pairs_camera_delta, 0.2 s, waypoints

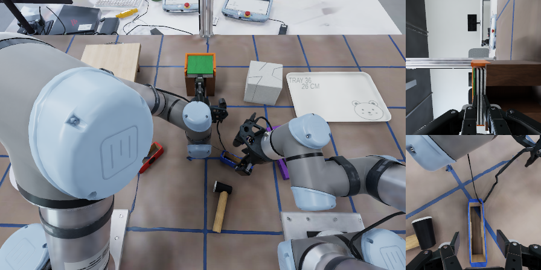R 128 82 712, -31 29 91, 51 -75 42, 60. L -10 -215 814, 0 -87 49, 1 49 87, 8. Camera 725, -1 -49 -87

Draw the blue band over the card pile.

R: position x=-5 y=+8 z=+19 rotation rx=-0.1 ry=+0.0 rz=+0.0 grip=-1 | L: position x=+0 y=+0 z=+0 grip=-1
